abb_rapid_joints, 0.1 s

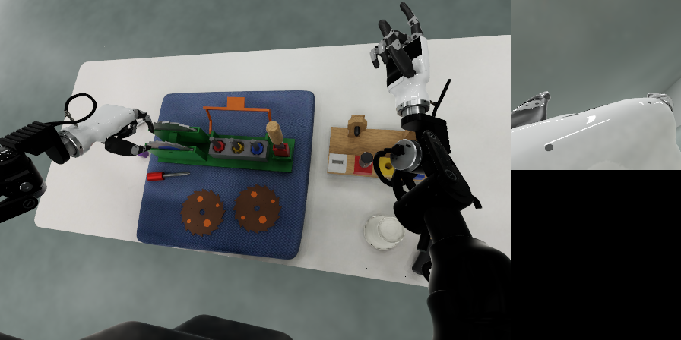R joints 49 -9 29 29 13 12 26, 637 -220 274, 59 40 70, 80 -35 -48, 96, tips -34 81 226, -22 195 195, -40 120 159, -60 125 150, -80 130 142. L joints -111 56 51 -107 54 9 17, 410 249 182, 1 -50 -86, 100 1 1, 30, tips 36 122 223, 31 169 208, 41 123 159, 61 128 151, 82 135 145. Camera 228 -136 745, 22 23 -95, 14 -97 -20
T_ROB_R: MoveAbsJ [49.2,-9.0,28.9,29.1,13.4,12.0,25.6], vmax, fine, tool0;
T_ROB_R: g_MoveTo 96.0;
T_ROB_R: Set_thumb [-33.6,81.3,225.8];
T_ROB_R: Set_index [-21.6,194.6,195.3];
T_ROB_R: Set_middle [-39.5,119.9,158.5];
T_ROB_R: Set_ring [-60.1,124.9,150.0];
T_ROB_R: Set_little [-80.2,129.9,142.0];
T_ROB_L: MoveAbsJ [-110.6,55.5,50.7,-107.1,53.8,8.8,16.5], vmax, fine, tool0;
T_ROB_L: g_MoveTo 30.5;
T_ROB_L: Set_thumb [36.2,121.7,223.3];
T_ROB_L: Set_index [31.5,168.7,207.7];
T_ROB_L: Set_middle [41.0,122.8,159.3];
T_ROB_L: Set_ring [61.4,127.9,151.1];
T_ROB_L: Set_little [81.8,134.7,144.8];

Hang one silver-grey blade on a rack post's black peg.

T_ROB_R: Set_thumb [-33.6,81.2,225.8];
T_ROB_L: MoveAbsJ [-109.6,54.6,50.5,-107.3,53.7,9.9,17.0], vmax, fine, tool0;
T_ROB_L: g_MoveTo 29.0;
T_ROB_L: Set_thumb [36.2,122.2,223.1];
T_ROB_L: Set_index [31.5,168.4,207.6];
